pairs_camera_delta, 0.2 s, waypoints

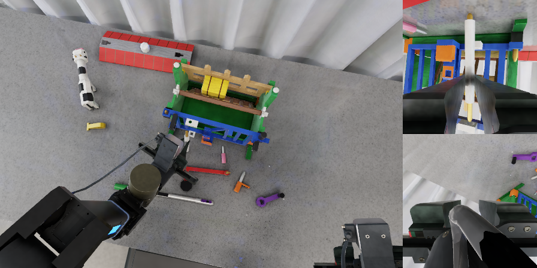R 287 180 486, 23 -44 87, -94 14 32, 30. L -43 23 697, 52 -63 58, -83 -52 18, 12. Camera 768, 1 -21 -98

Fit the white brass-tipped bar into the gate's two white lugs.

R: position x=+0 y=+0 z=+0 grip=+1 | L: position x=+8 y=-21 z=-2 rotation rx=+3.1 ry=+0.7 rz=+0.9 grip=-12
